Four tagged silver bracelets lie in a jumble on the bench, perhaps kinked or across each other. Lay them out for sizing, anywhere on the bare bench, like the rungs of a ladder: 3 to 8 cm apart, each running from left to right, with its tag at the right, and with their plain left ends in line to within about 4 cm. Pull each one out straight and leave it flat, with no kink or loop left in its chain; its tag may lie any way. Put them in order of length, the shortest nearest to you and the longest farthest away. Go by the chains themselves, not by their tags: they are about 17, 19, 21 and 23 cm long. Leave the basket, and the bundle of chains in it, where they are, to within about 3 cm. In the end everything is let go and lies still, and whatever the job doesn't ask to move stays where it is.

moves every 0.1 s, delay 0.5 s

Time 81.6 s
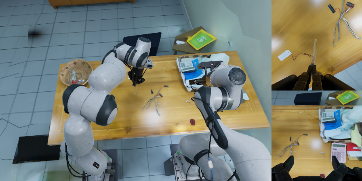C561 R591709377496588548600500507089e590660226 L492749396483595475583500444008e453643313

L466498487501485499493
L465498487501484499493
L461498487501482499493
L469498489501486499493
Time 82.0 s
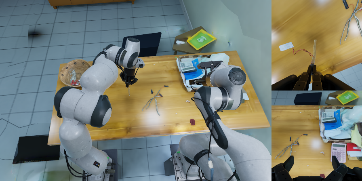C561 R591709377496588548600500507089e590660226 L481749395485595473589500454008e448641310

L467498489501485499493
L466498489501484499493
L462498489501482499493
L470498490501486499493
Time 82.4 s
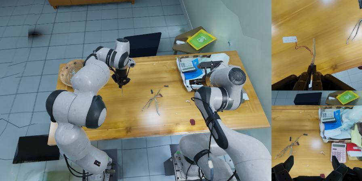C561 R591709377496588548600500507089e590660226 L467749393490595471595501469008e443638306

L468498490501485499493
L467498490501484499493
L462498490501482499493
L470498492501486499493
